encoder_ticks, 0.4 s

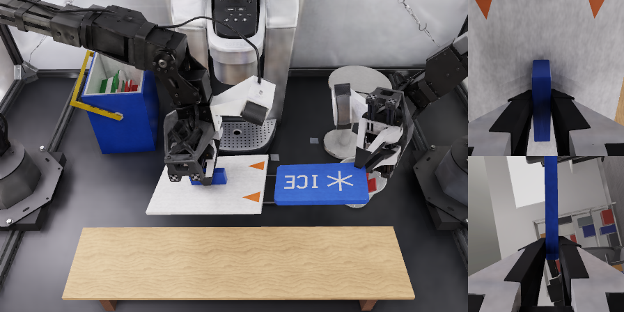R joints -20 -15 68 105 77 -42, -108 -187 222, -77 63 -2, -13 -19 -97, 9. L joints -13 7 3 -6 69 -2, -109 50 203, -14 -17 -97, -98 15 12, 12. Camera -497 0 668, 68 1 -74, 0 -100 -1
1821,1880,2823,3247,2926,1573,9,1903,2131,2079,1979,2830,2020,12

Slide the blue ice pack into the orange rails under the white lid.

1821,1881,2823,3247,2926,1572,0,1904,2125,2080,1979,2827,2019,0
